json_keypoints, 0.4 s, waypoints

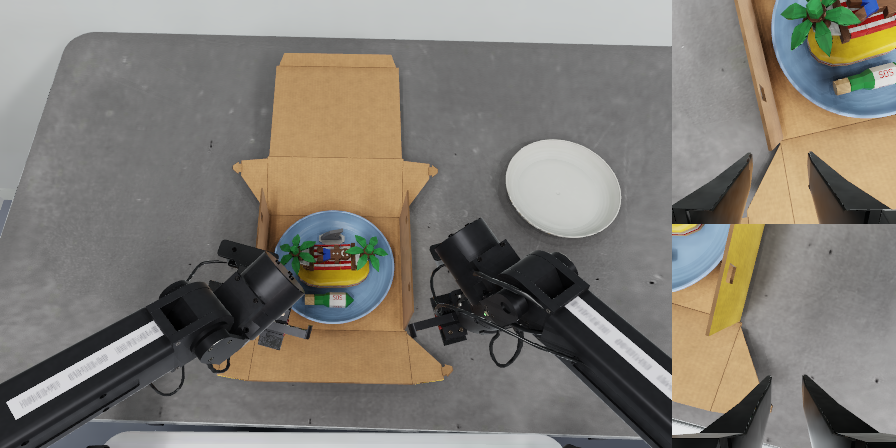R 217 -174 119, 18 6 -98, 26 -97 -1, 19. L 228 110 120, 39 -2 -92, -25 -96 -8, 35. Camera -1 -2 848, 45 0 -89, 0 -100 0
{"right": {"points": [195.1, -181.0, 237.1, 212.0, -155.2, 119.5, 222.2, -193.0, 119.2]}, "left": {"points": [180.3, 112.3, 230.5, 220.8, 83.5, 117.9, 234.3, 136.2, 122.6]}}

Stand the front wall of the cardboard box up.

{"right": {"points": [195.9, -192.0, 240.3, 212.3, -164.5, 122.9, 225.6, -202.4, 122.7]}, "left": {"points": [127.0, 111.0, 207.7, 169.9, 81.7, 96.0, 205.8, 120.6, 113.5]}}
